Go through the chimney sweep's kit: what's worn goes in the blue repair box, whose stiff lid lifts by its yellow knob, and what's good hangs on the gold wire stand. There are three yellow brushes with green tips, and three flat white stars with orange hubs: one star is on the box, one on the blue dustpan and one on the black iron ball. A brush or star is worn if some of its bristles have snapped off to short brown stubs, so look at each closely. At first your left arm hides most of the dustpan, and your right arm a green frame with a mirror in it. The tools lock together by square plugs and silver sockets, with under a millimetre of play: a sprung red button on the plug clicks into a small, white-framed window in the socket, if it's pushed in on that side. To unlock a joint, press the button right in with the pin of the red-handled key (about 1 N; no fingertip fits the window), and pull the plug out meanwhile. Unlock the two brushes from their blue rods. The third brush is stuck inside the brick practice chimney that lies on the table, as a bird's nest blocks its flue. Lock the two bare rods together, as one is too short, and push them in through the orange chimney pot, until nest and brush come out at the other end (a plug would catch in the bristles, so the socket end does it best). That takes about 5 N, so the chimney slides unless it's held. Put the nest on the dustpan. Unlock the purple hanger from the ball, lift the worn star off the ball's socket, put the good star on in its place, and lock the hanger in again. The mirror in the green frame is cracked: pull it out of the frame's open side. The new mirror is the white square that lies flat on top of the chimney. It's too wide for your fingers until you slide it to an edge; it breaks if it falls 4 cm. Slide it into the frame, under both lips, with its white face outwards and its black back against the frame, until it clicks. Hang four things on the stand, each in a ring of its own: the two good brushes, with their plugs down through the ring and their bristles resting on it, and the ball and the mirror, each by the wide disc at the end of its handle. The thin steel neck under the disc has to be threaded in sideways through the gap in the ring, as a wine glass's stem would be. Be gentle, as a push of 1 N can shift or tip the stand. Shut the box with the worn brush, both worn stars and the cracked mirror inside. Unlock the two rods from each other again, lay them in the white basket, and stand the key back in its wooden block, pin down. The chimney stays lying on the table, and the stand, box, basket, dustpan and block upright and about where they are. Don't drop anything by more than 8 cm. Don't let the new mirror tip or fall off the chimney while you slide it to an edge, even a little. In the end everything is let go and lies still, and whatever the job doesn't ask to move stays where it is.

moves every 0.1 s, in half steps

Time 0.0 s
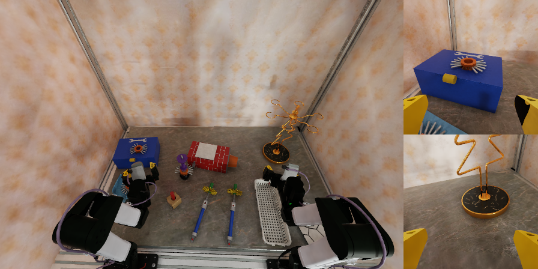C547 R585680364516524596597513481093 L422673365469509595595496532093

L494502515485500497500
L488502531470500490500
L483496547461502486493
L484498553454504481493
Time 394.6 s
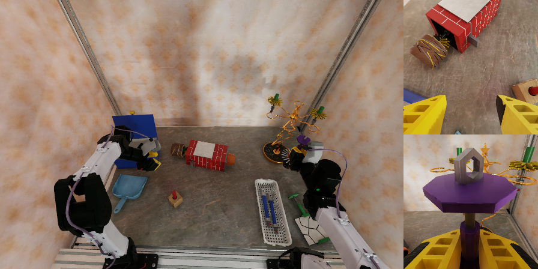C547 R593640364507510599600501492016 L444666369564572528541498409054

R546508546490510500490
R530506547493506500490
R519506546
R517508542
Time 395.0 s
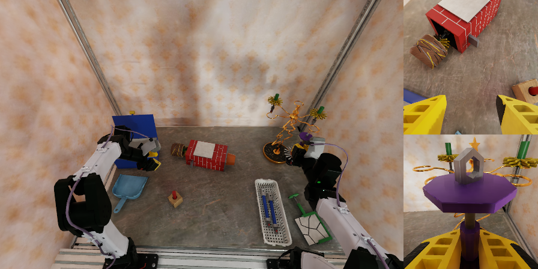C547 R597641369510513599599502490016 L444666369564572528541498409054

R515502538
R516496536
R516492536
R516492536
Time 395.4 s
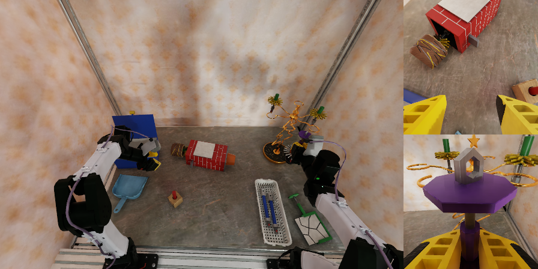C547 R597642371510515598599502490016 L444666369564572528541498409054

R515494533
R513496527
R512496524
R512496521
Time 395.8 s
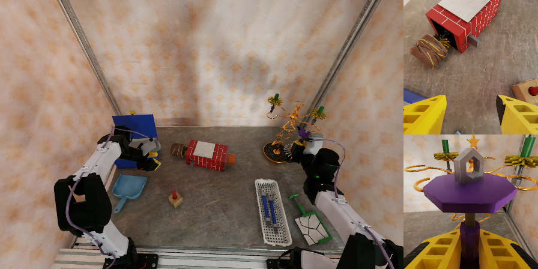C547 R598641373510514598599502490016 L444666369564572528541498409054

R512498521
R512498521
R510498520
R511498515
R507498508
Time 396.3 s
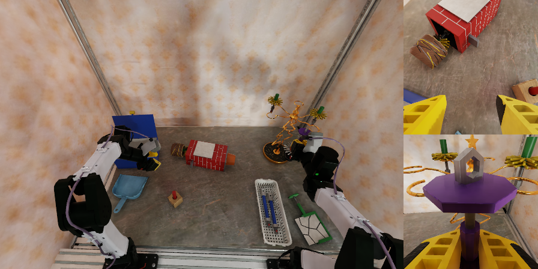C547 R598641375510514598599502489016 L444666369564572528541498409054

R505496504
hold
hold
hold
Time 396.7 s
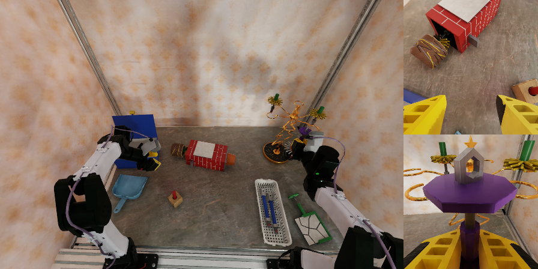C547 R599641375511514598599501489016 L444666369564572528541498409054

R500504500
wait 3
R503502517
R507502535
R511500545
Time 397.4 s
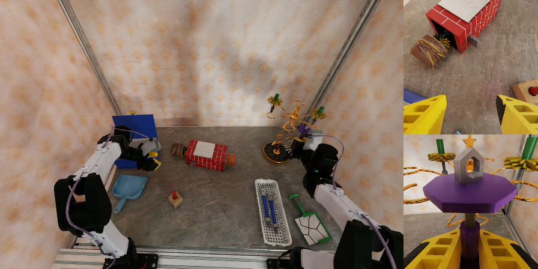C547 R600642379511515598599501489016 L444666369564572528541498409054

R509496541
R506492532
R503490520
R503492517
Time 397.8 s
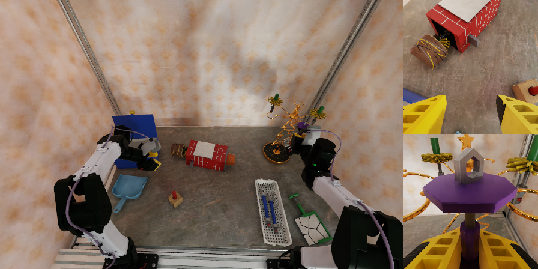C547 R601642384511515598599501489016 L444666369564572528541498409054

R501496516
R503496520
R503498520
R501496518
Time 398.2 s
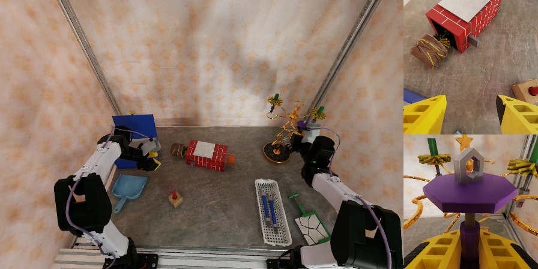C547 R602642387511515598599501488016 L444666369564572528541498409054

R501496516
R500496510
R498498506
hold
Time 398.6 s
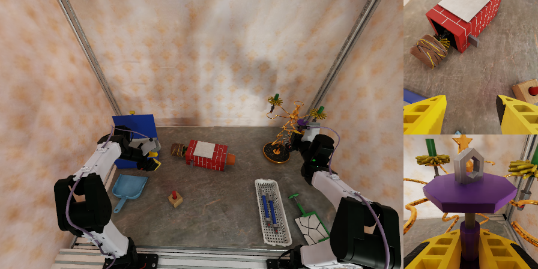C547 R602641388511514598599501488016 L444666369564572528541498409054

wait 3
R510498500501508498490
R522498497501516498490
R535498493500522497490
R539498491500526497490
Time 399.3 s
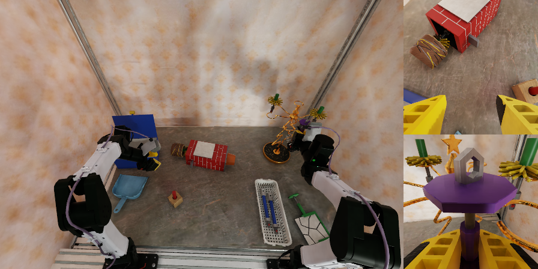C547 R605641388518514597598500482016 L444666369564572528541498409054

R528500493500520497490
R528500493500518497490
R526500492500518497490
R526500492500518497490
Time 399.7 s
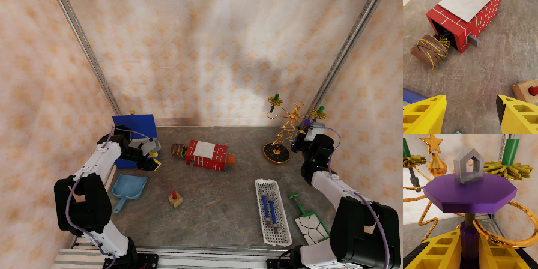C547 R609641387527514595596498473016 L444666369564572528541498409054

R519500494501514498490
R518500493500512500490
R518500493498512499490
R519502491498514499490
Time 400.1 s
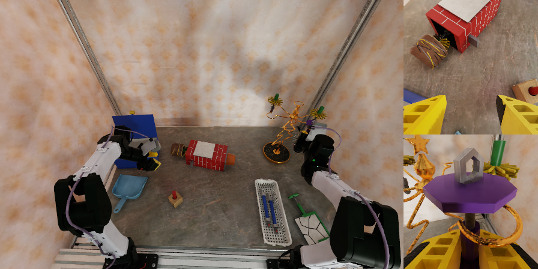C547 R612641386533513593594498467016 L444666369564572528541498409054

R519502491498514499490
R515502493498510499490
R509502494500506500490
R504502498
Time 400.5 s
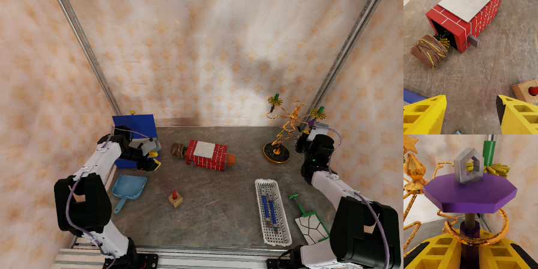C547 R614641386538513592593497463016 L444666369564572528541498409054

R502502497
R502502497
R501504498
R501504498
R501504498
R500504497
R500504497
R500504497
R500504497
R500504497
R498504499
R498504499
hold
hold
hold
R498504499
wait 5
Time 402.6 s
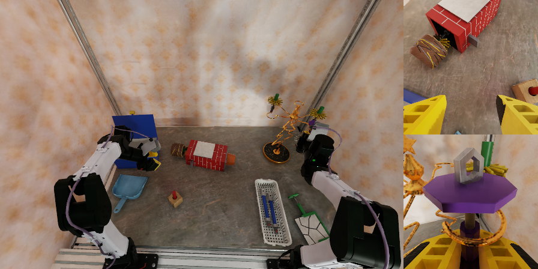C547 R614641385538513591592497462016 L444666369564572528541498409054

hold
hold
R502504497
R502510494
R502510494
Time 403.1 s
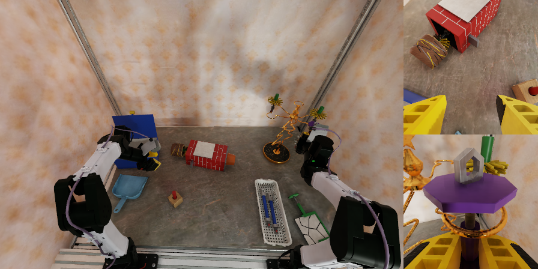C547 R614643385538514591592497462016 L444666369564572528541498409054

R502510494
R502508497
R502504497
hold
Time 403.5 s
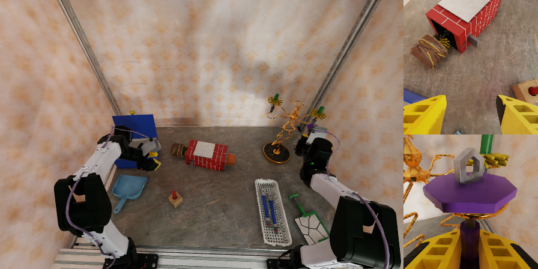C547 R614645384538514591592497462016 L444666369564572528541498409054

R503498502
R503496502
R503498502
hold
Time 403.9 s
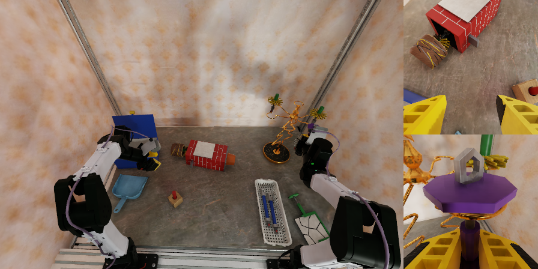C547 R614644384539513591592497462016 L444666369564572528541498409054

hold
hold
hold
hold
